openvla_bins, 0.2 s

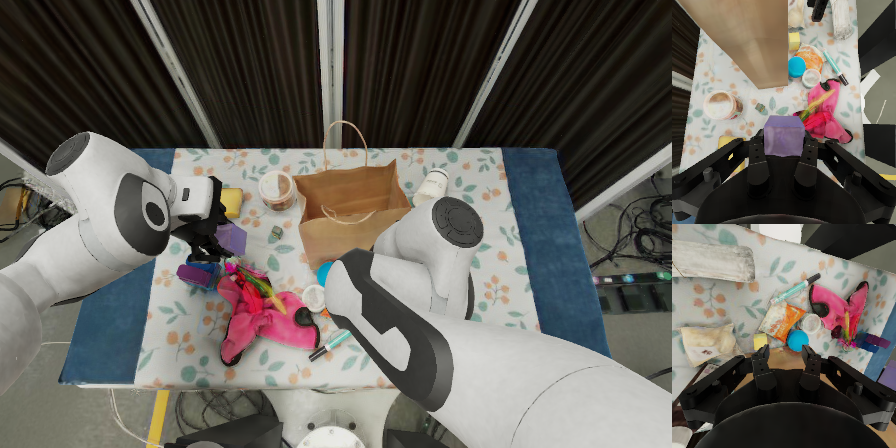R 60 98 752, -26 31 92, -96 -1 -27, 52. L -214 31 750, 35 36 86, 0 92 -39, 45. Camera 879, -2 -39 -92

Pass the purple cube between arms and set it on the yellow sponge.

137 126 141 132 138 122 156 115 116 143 128 115 134 104
